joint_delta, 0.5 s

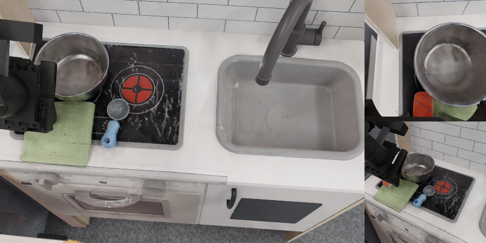R joints 25 100 51 -12 16 24, 334 124 86, 54 -5 -84, -7 -100 1, 53. Camera 84 -128 675, 40 3 -91, 7 -100 0

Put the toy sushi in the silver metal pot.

R500497504496495497501
